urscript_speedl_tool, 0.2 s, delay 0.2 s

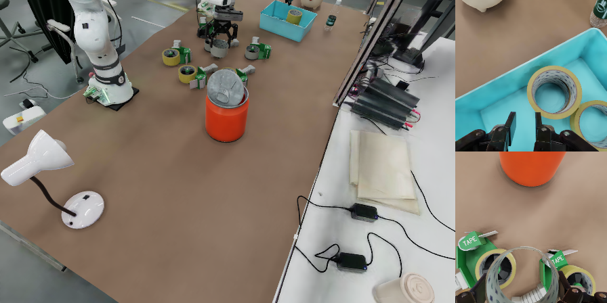R 5 645 1061, -6 96 -27, -96 -13 -26, 80. L 445 708 1736, 34 90 28, 52 7 -85, 28. Camera 863, 5 81 58, 100 -6 0

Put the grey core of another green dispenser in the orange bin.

speedl(in_tool([0.138, -0.005, 0.011, -0.08, 0.09, 0.44]), a=5) # right
rq_move(88) # right
speedl(in_tool([0.059, -0.007, 0.031, -0.07, 0.06, -0.14]), a=5) # left
rq_move(175) # left
